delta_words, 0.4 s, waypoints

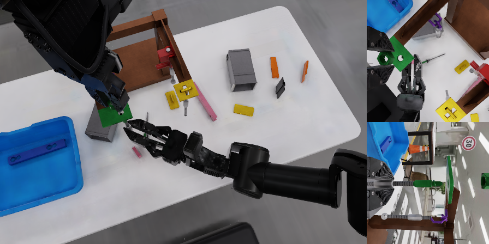R -142 661 229, -91 0 41, 41 0 91, 13. L -144 487 226, 0 100 -1, 92 -1 -38, 22. Camera 817, 0 94 35, 100 0 0

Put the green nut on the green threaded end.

R right 1 down 1 away 1 tipaway 0 close 13 L right 3 up 3 away 3 tipaway 1 ccw 1 close 22
